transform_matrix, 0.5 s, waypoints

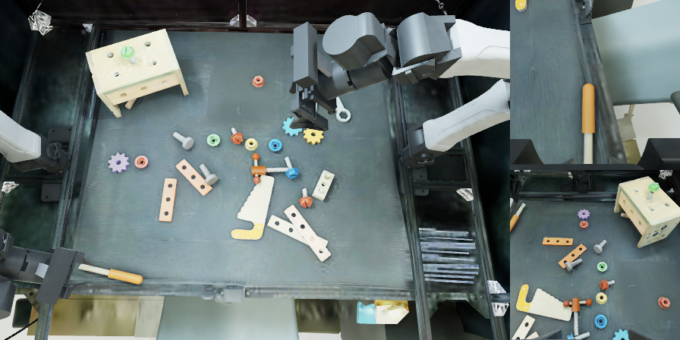R 18 -123 261, 5 74 -67, 100 -5 2, 73. L -275 334 66, -15 -62 -77, -97 24 0, 36. Camera -300 -29 862, 31 -2 -95, -2 -100 1
right matrix: 0.018 0.999 0.051 0.018 0.675 -0.050 0.736 -0.123 0.738 0.021 -0.675 0.261; gripper: 0.073
left matrix: -0.185 -0.972 -0.147 -0.275 -0.748 0.237 -0.620 0.334 0.637 -0.005 -0.771 0.066; gripper: 0.036

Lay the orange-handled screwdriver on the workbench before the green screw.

left matrix: -0.200 -0.972 -0.126 -0.283 -0.799 0.236 -0.553 0.267 0.567 -0.010 -0.823 0.041; gripper: 0.040
